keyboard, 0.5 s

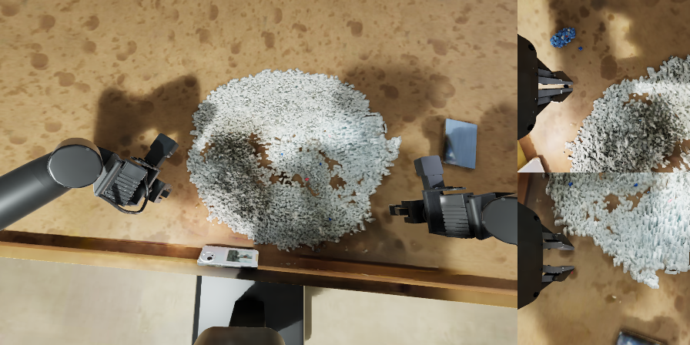R 405 716 36, 0 100 9, 99 -1 11, 35. L -266 725 92, 3 100 5, 86 0 -50, 7. Camera 762, 1 98 19, 100 -1 0

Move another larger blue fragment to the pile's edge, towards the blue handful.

R> a133 r3 s4 k2 q8 z4 L> a60 f17 w45 i2 q11 l1 x7
